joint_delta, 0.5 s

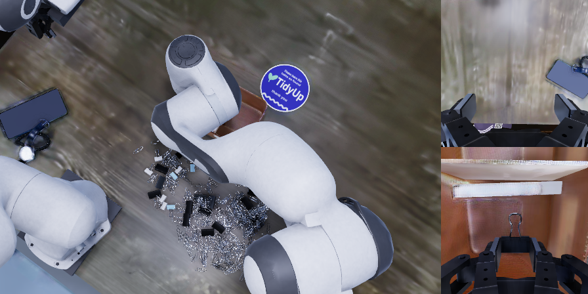R joints 31 40 26 -101 -23 135 106, 381 226 64, -1 -1 -100, -99 -12 1, 31. L joints 10 -34 16 -145 11 111 63, 325 488 327, -2 2 -100, -100 -1 2, 85. Camera 156 -9 1252, 14 10 -99, 57 -82 0

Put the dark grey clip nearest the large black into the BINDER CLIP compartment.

R510526490525491502503469
